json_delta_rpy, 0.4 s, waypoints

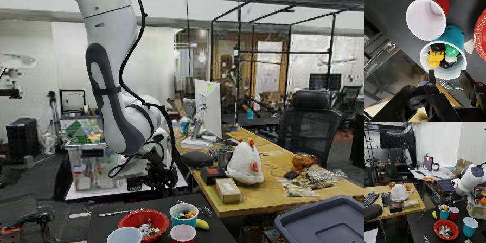R 555 44 196, 46 -17 -87, -33 88 -35, 39. Camera 173 -566 573, 56 80 -20, 82 -58 0

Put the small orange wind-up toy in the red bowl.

{"arm": {"position": {"x": 21.3, "y": -4.5, "z": -29.9}, "rotation": {"roll": -0.5, "pitch": -1.6, "yaw": 0.6}}}
